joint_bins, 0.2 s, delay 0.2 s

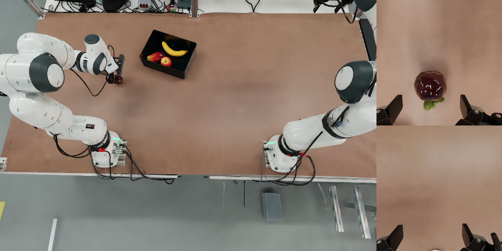R joints -1 -1 -4 -88 -1 84 -2, 526 -570 482, -7 -2 -100, -4 -100 2, 89. L joints -3 0 0 -154 10 154 81, 413 513 78, 0 7 -100, -100 5 0, 85. Camera -206 13 1176, 27 2 -96, 3 -100 -1

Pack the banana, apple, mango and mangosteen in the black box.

128 128 128 128 128 128 128 253 118 144 124 140 179 110 67 242
